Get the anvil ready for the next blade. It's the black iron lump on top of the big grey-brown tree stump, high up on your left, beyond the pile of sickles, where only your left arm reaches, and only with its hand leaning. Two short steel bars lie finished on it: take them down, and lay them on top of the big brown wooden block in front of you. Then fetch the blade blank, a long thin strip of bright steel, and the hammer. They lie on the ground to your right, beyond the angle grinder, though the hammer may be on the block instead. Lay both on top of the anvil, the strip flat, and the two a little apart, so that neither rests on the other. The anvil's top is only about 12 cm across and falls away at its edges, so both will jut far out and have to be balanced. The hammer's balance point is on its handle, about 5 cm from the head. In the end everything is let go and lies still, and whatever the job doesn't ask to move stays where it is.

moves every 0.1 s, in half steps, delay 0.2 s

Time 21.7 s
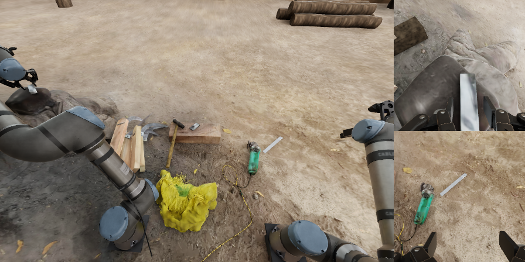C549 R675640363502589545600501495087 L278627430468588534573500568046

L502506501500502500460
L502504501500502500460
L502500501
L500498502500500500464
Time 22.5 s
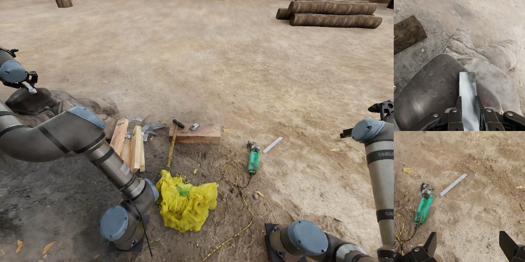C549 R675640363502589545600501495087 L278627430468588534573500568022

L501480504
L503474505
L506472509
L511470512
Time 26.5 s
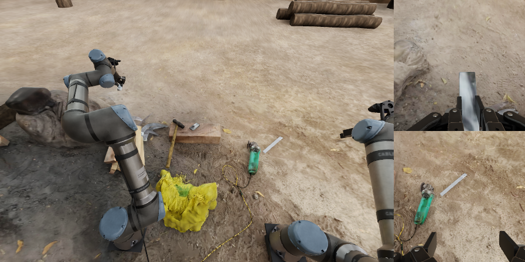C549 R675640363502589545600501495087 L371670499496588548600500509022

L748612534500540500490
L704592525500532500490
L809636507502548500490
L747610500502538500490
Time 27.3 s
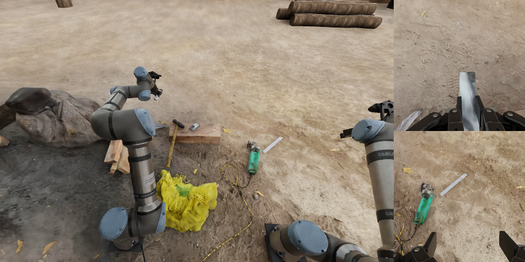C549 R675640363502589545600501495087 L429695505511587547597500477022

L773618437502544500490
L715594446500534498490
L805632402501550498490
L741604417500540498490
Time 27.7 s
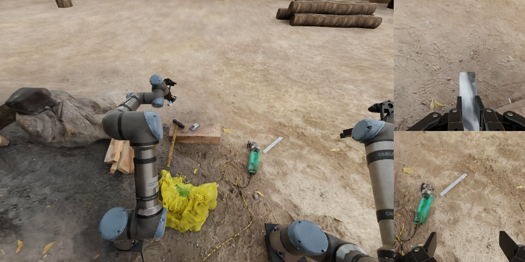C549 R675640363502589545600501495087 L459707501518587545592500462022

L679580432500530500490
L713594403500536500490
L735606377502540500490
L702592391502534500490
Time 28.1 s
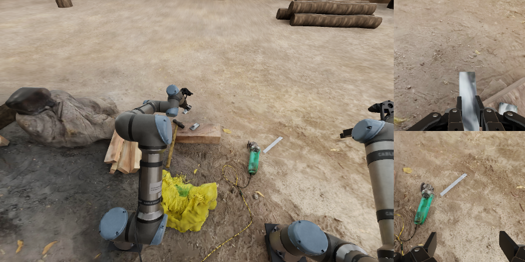C549 R675640363502589545600501495087 L486718491526587542585500448022

L696590385502534500490
L651570404500528500490
L604550430500520500490
L566534452500514500490
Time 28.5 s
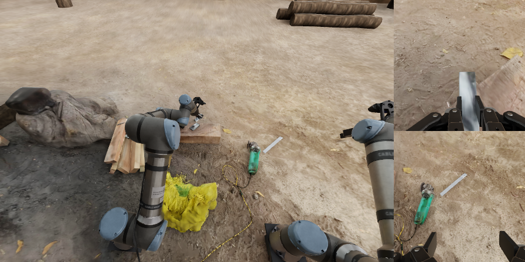C549 R675640363502589545600501495087 L511729478532587538577500436022

L536520472500508500490
L519512485
L508508492
L505506495
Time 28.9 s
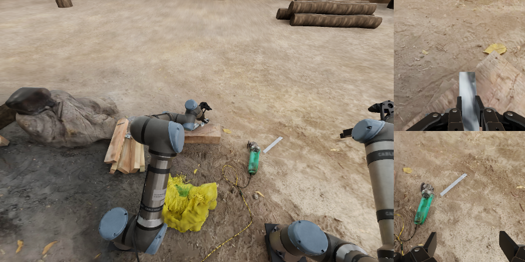C549 R675640363502589545600501495087 L518733473534587537573500432022

L503506497
L503504497
L503504497
L501504498
L501504498
L501504498
L501504498
L501504498
L501504498
L501504498
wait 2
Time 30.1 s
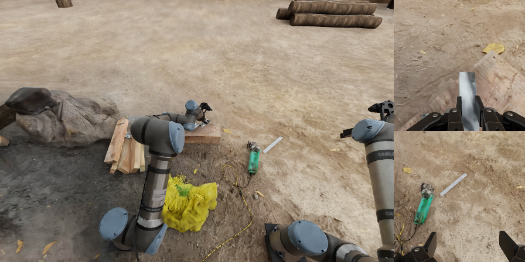C549 R675640363502589545600501495087 L519733472534587536573500432022

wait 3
L500510502
L500520502
L500530502
L500538502
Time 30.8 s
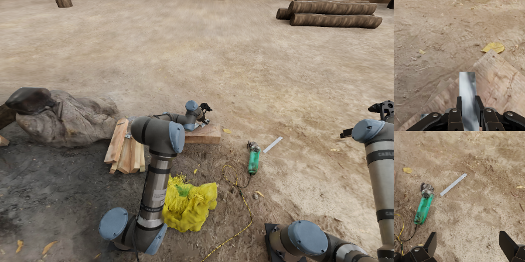C549 R675640363502589545600501495087 L519734472534587536573500432022

L500540502
L500542502
L500538502
L500532500
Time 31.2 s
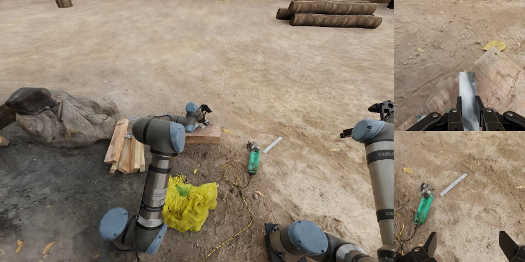C549 R675640363502589545600501495087 L519739472534587536573500432022

L498524500
L498516500
L498510500500500500514
L498506500500500500511
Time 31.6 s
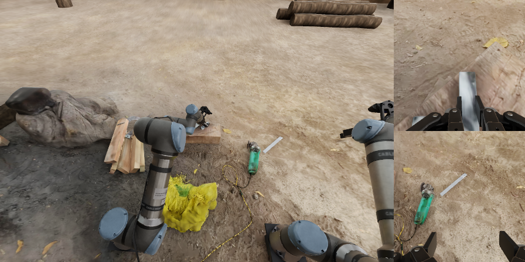C549 R675640363502589545600501495087 L519742472534587536573500432022

L498502500500500500511
L498500500500500500511
L498500500500500500510
hold
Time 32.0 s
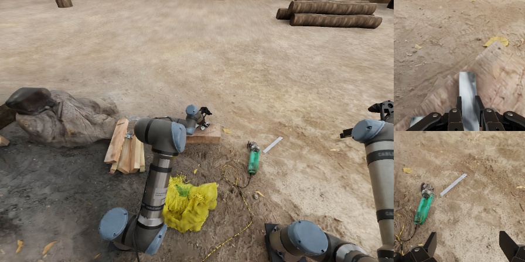C549 R675640363502589545600501495087 L519743472534587536573500431035

L498498500
L500496500
L500484500
L500474500
L500462500
L500454502
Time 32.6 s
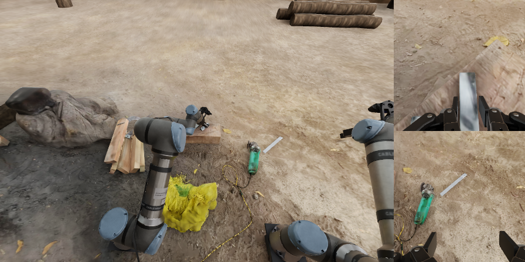C549 R675640363502589545600501495087 L519743472534587536573500431033

L500450502500500500517
L500448502500500500517
L502450501500500500516
L502454501500500500517
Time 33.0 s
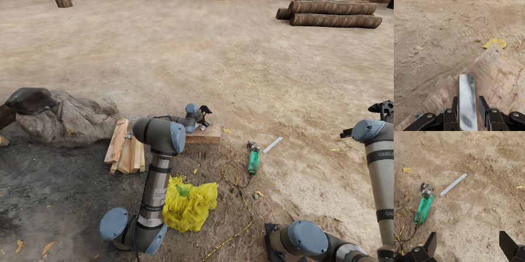C549 R675640363502589545600501495087 L519738472534587536573500431033

L502466501500500500508
L502474501
L502482501
L502488501
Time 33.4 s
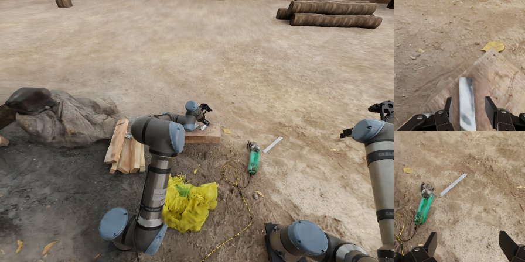C549 R675640363502589545600501495087 L519734472534587536573500431050

L502490501
L502492501
L502492501
L502492501
L502492501
L500494502
L500496502
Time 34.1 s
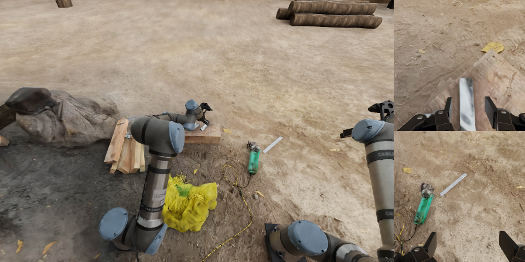C549 R675640363502589545600501495087 L519733472534587536573500431050

hold
hold
R502504508498502500500
R505516530497506505500
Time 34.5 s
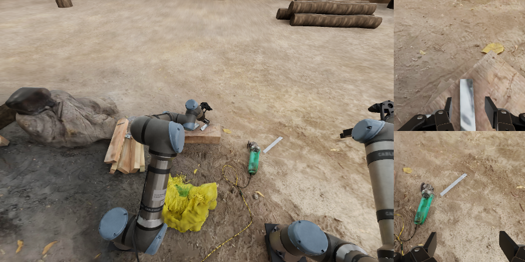C549 R675640363502589545600501495087 L519732473534587536573500431050

R509534562492512508500
R512560604487520514500
R514590645482530519500
R511624683477538522500
R504660711473546525500
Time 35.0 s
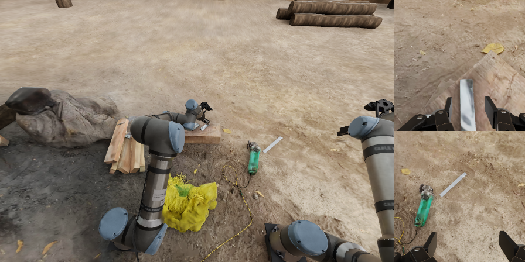C549 R676645371501591542599504489087 L519732473534587536573500431050

R500634671478538518500
R488664682476542518500
R476696692471546518500
R478662652477536514500
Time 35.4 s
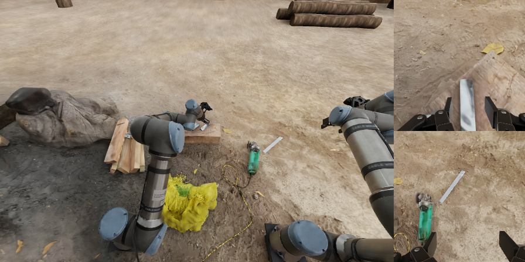C549 R677662394498595532595512472087 L519732473534587536573500431050

R465700665474542513500
R453732666472546511500
R459692632477538508500
R447722633475542506500
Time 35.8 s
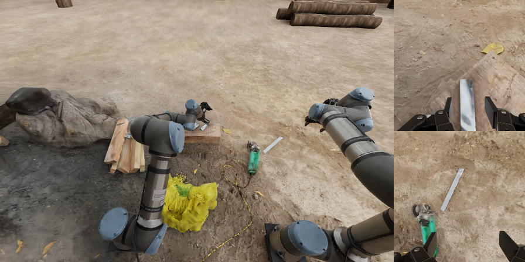C549 R674684414497597522588513454087 L519732473534587536573500431050

R437744625474544502500
R448696596480534501500
R441714591477536500500
R437716578479534499500
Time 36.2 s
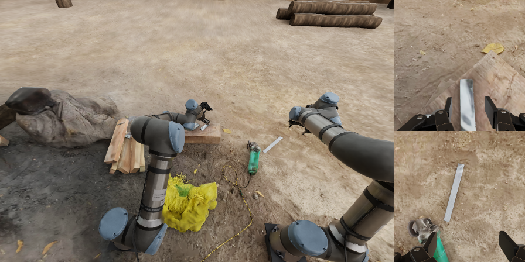C549 R667711430497599512578510438087 L519733473534587536573500431050

R437718568479534499500
R439700554481532499500
R452658539485524498500
R469606522491516498500
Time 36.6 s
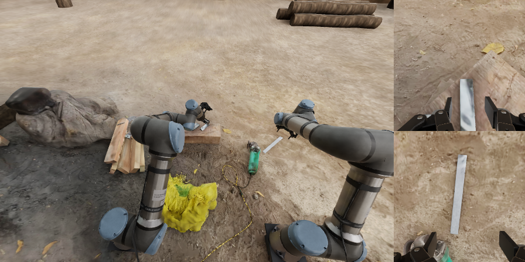C549 R660736439499600504569504428087 L519733473534587536573500431050

R481562513495510497500
R489534507
R495516503
R497508503
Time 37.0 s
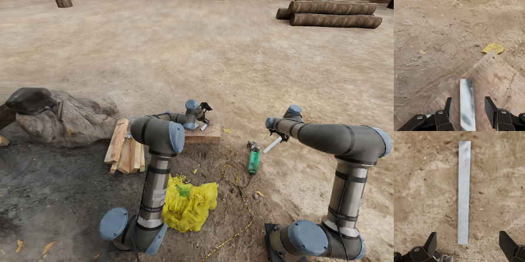C549 R656748442500600500564500423087 L519733473534587536573500431050

R499504502
hold
hold
hold
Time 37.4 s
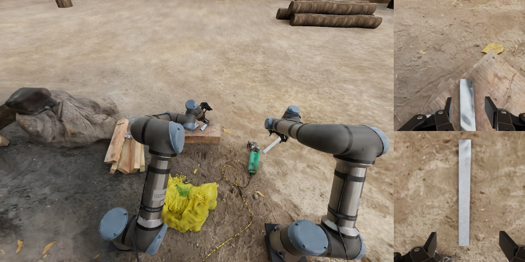C549 R656748442500600500563500423087 L519733473534587536573500431050

R506510507500500500470
R513516511500500500470
R520524515498500499470
R525528518
R530530519498500499484
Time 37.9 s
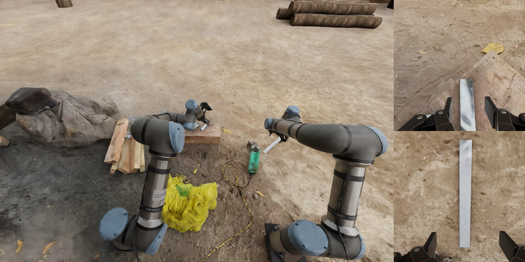C549 R657750443500600500563500423074 L519733473534587536573500431050

R530530519
R532530521500500498500
R532530521499500496500
R532532521
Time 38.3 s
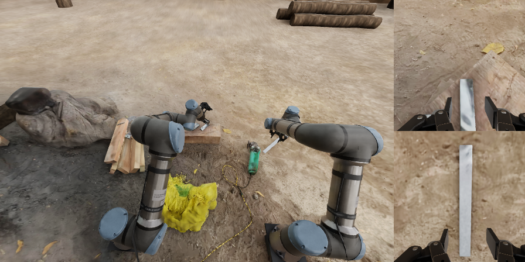C549 R660753446501600499563499422058 L519733473534587536573500431050

R532532521
R532532521499502496500
R532532521
R532530521
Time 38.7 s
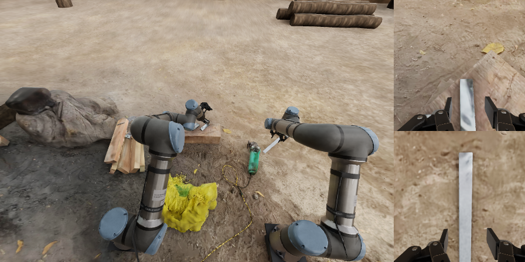C549 R663757448502600499563498422058 L519733473534587536573500431050

R532532521
R530532521498500499500
R530532521
R530532519497500497500
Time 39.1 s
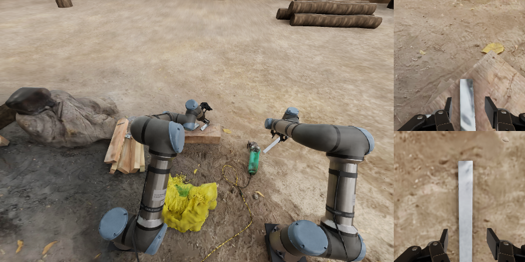C549 R667761451503600499562497422058 L519733473534587536573500431050

R530532519
R527536518
R527538516
R519540512
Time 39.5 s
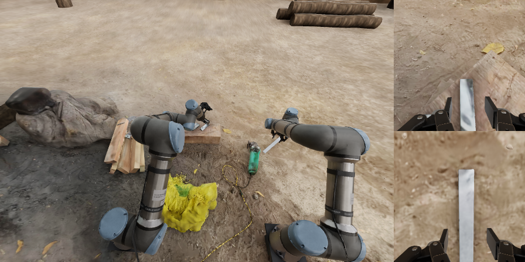C549 R670765454505600498562495422058 L519733473534587536573500431050

R514542507
R509536504
R506532500
R506524499
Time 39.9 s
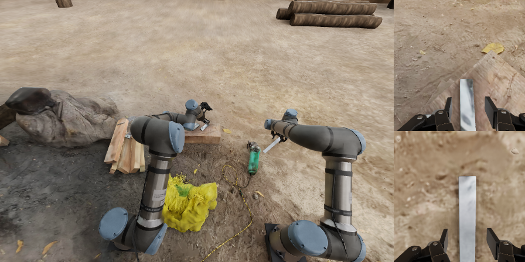C549 R672769455505600498562495422058 L519733473534587536573500431050

R504518499
R504512499500500500460
R504506499500500500460
R504504499500500500460
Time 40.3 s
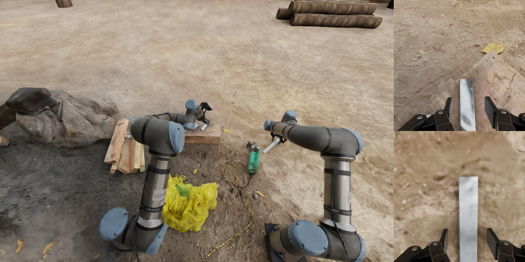C549 R672772455505600498562495422058 L519733473534587536573500431050

hold
R504500499500500500460
R502500500500500500469
R502500500500500500477
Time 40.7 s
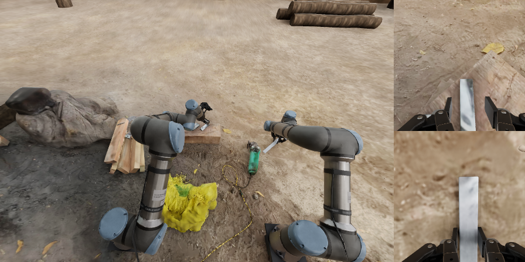C549 R672773455505600498562495422023 L519733473534587536573500431050

R501500498500500500477
R501500498500500500478
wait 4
R500488498
R500476498
R500466498
R500454500
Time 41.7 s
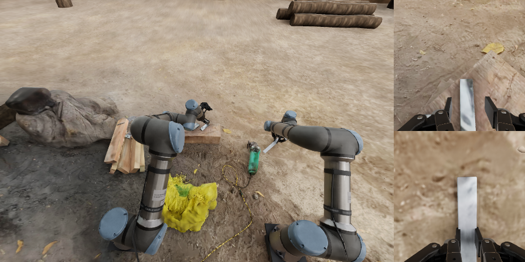C549 R672773455505600497562495422023 L519733473534587536573500431050

R500448502
R500446502
R500446502
R500444502
